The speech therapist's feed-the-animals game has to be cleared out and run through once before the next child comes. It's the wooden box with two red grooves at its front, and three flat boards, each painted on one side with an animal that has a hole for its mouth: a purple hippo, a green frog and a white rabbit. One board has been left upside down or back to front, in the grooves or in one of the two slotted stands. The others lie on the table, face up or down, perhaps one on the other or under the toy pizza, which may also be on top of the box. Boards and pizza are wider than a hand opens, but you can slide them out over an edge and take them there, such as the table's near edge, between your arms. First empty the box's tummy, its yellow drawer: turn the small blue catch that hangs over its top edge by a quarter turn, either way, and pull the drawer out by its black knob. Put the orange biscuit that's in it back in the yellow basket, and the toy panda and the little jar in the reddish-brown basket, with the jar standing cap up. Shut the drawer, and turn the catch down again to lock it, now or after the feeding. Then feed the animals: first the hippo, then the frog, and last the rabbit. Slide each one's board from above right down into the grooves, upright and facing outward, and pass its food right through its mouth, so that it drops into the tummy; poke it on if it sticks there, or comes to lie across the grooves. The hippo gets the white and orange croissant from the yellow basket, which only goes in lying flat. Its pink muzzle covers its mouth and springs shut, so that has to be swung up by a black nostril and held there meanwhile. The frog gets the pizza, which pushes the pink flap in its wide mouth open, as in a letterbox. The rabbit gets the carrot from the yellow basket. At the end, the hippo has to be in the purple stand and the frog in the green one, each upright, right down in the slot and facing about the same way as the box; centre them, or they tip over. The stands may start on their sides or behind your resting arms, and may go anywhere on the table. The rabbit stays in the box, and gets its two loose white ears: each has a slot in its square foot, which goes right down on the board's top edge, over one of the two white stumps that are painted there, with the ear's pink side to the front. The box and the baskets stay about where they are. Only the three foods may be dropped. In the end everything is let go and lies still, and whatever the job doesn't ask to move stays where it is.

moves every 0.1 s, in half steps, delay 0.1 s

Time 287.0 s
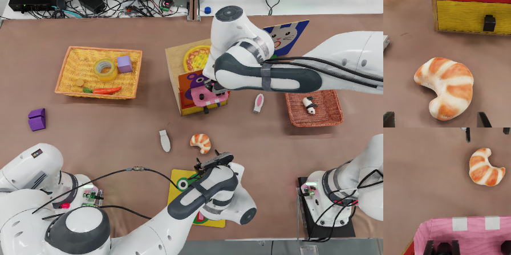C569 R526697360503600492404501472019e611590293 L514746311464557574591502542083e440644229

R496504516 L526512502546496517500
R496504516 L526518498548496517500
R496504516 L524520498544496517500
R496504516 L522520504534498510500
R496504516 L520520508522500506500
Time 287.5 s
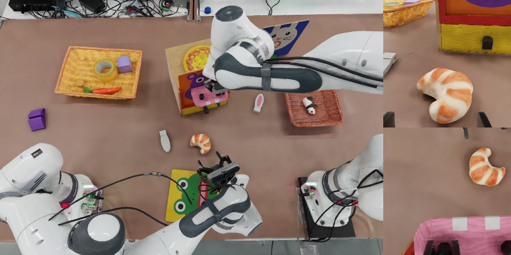C569 R526697360503600492404501472019e611590293 L516746309458537583589503545083e443658228

R496504516 L514516512516498502500
R496504516 L508508510512498500500
R496504516 L506506508510496500500
R496504516 L504508506510498500500
R496504516 L506510504508498500500
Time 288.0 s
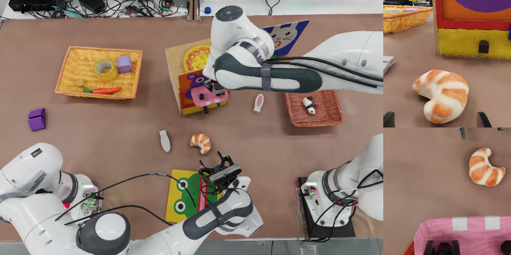C569 R526697360503600492404501472019e611590293 L516746311457533584589502545083e444664229

R496504516 L510512500506500500500
R496504516 L510508496
R496504516 L508502496
R496504516 L504498496
R496504516 L502494498
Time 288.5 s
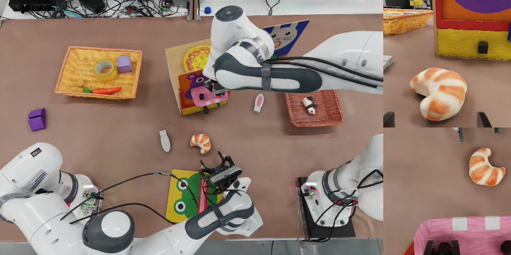C569 R526697360503600492404501472019e611590293 L518749311457530585589500545083e445668230

R496504516 L498494498
R496504516 L496496500
R496504516 L496500498
R496504516 L494500498
R496504516 L494500498
R496504516 L494500498
R496504516 L494500498
R496504516 L494500498
R496504516 L488506512
R496504516 L480510528496500500500
R496504516 L475516544
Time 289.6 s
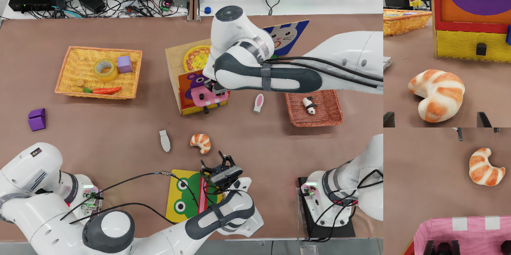C569 R526697360503600492404501472019e611590293 L517748312456530585589500546083e445668230

R496504516 L477520550496504500500
R496504516 L484516540
R496504516 L486512534
R496504516 L490510528496506498500e500476502
R496504516 L492508526498506498500e502476502
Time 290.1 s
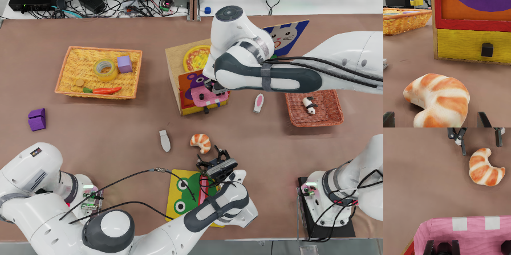C569 R526697360503600492404501472019e611590293 L513751320456530585589500546083e445667230

R496504516 L494506522
R496504516 L494508520
R496504516 L494510518
R496504516 L494510518
R496504516 L494512518
